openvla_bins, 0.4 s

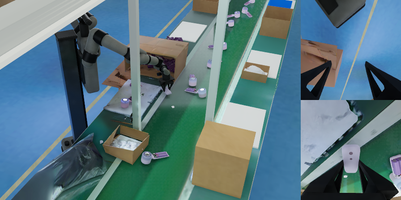R 117 -75 2524, 5 84 53, 89 -28 35, 39. L -527 -313 2907, 0 81 59, -98 -12 15, 89. Base. Camera 1449, 0 -81 -58

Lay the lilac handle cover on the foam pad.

130 123 124 128 129 127 97 128 128 128 128 128 128 252 128 128 128
